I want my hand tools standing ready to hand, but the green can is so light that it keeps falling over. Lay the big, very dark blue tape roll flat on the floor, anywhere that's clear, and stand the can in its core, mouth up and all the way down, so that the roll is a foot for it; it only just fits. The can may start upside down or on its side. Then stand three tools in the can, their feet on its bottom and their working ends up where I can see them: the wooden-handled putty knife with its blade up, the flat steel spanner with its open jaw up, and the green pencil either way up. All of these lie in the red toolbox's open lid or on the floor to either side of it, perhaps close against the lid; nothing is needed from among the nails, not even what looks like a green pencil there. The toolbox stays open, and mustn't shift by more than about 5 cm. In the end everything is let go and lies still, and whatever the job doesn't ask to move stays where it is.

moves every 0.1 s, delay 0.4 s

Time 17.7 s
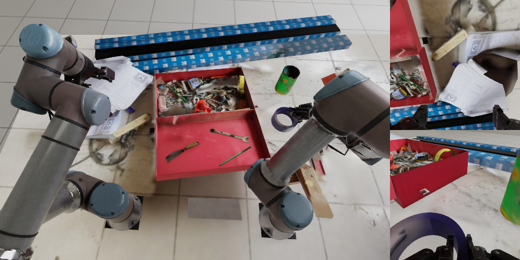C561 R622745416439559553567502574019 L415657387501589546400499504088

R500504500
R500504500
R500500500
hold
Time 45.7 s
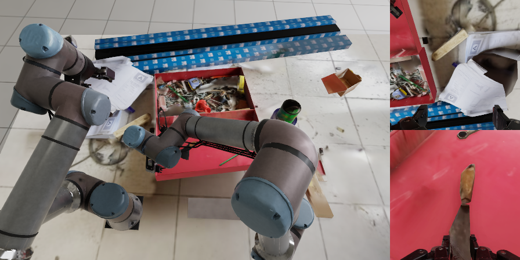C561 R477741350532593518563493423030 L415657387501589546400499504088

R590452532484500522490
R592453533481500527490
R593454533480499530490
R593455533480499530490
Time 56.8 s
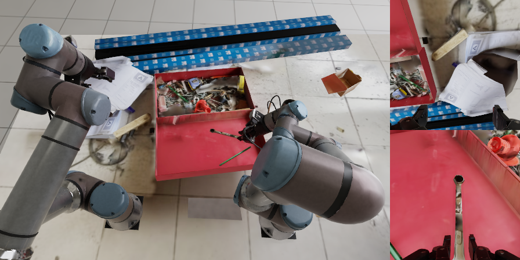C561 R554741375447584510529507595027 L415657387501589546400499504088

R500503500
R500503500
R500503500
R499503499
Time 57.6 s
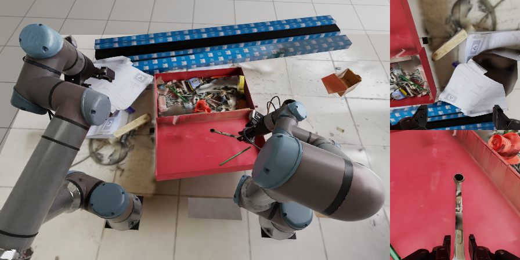C561 R554742375447584510529507595027 L415657387501589546400499504088

R500503500
R500500500
hold
R500499500
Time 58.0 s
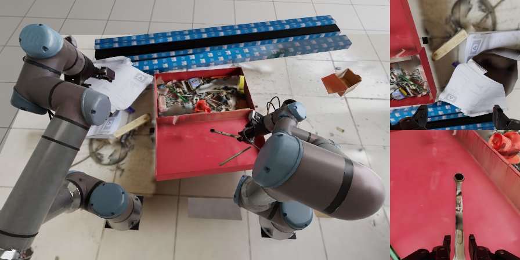C561 R554743375447584510529507595027 L415657387501589546400499504088

R500498499
R500497500
R500497500
R500498501501500500473
R500499501501500500473
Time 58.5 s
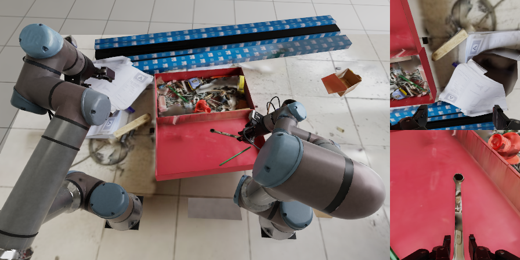C561 R554743376447584510529507595028 L415657387501589546400499504088

R500499501501500500473
hold
R500500500500500500483
R500500500500500500486
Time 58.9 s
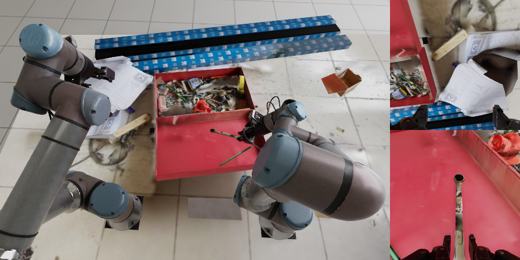C561 R554742375447584510529507595028 L415657387501589546400499504088

R500500500500500500486
R502485500494502496486
R504470501488504492490
R510445503480507486490
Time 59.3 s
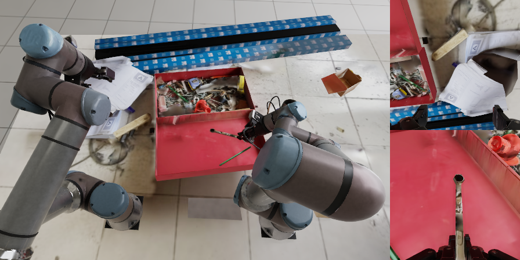C561 R554742376447584511529507595014 L415657387501589546400499504088

R516424505474510480490
R523410508471512476490
R529401510470513474490
R536399513471514472490
R542399515472514471490
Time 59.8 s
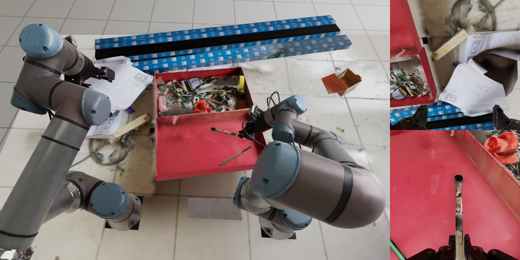C561 R555736376452587505533513594014 L415657387501589546400499504088

R551403519473514469490
R557407522474514467490
R566415526475515464490
R572421529476515462490
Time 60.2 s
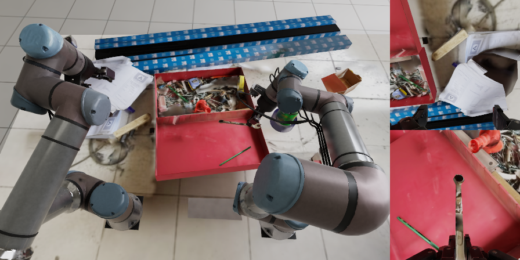C561 R562714379469594486546528584014 L415657387501589546400499504088

R580431533477515458490
R586439535477515454490
R589451537479514452490
R591461538481513451490
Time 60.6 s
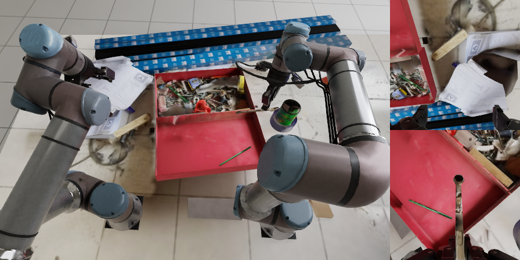C561 R575692383492594466564531571014 L415657387501589546400499504088

R587474538487509463490
R583484538492505474490
R564495530495503485490
R546503521498501493490
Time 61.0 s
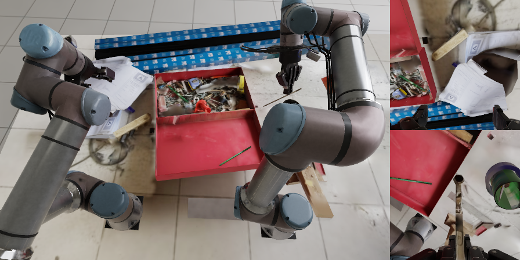C561 R596677391519583448581517556014 L415657387501589546400499504088

R528505513499501496490
R516505507
R508503504
R504502502
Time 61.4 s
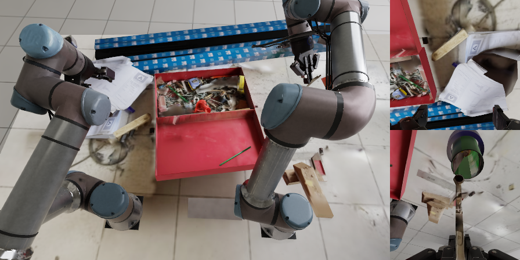C561 R615672399535571439586501550014 L415657387501589546400499504088

R502501501
hold
hold
hold
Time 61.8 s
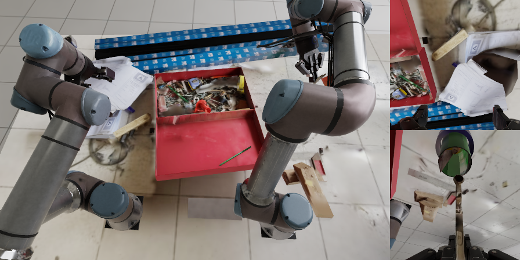C561 R620674401536570438587499550014 L415657387501589546400499504088

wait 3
R495507501500511501490
R491515502500521501490
R487529504499530500490
R485540506499535500490
R488551508498528499490
R490557509499520499490
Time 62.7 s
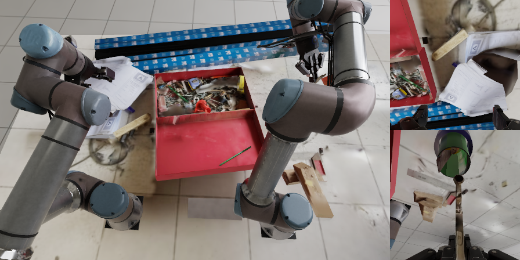C561 R620674402535570438588499548014 L415657387501589546400499504088

R493562510499511500490
R495565510499506500490
R496567510
R497567510
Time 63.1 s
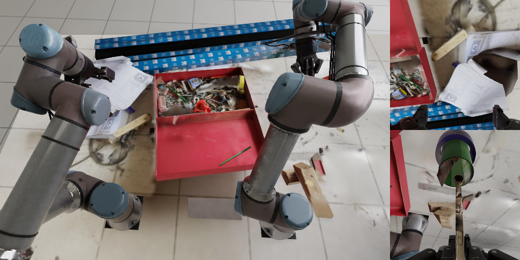C561 R617684403517569430598499522014 L415657387501589546400499504088

R497560509
R497552508
R497544507
R497539506
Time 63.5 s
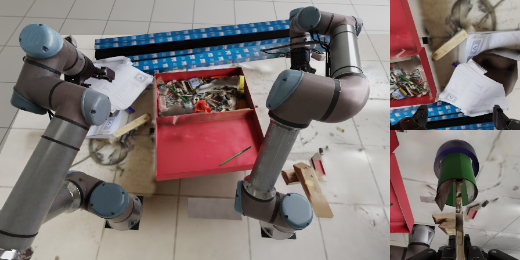C561 R616698406513569429598499517014 L415657387501589546400499504088

R498532505
R498526504
R498519502
R498512501
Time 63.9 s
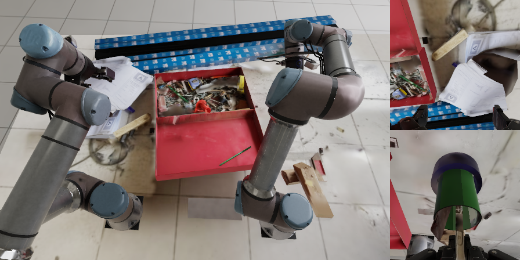C561 R616711408513569429599499517014 L415657387501589546400499504088

R498508500500500500514
R499505500500500500513
R499503500500500500513
R499502500500500500513
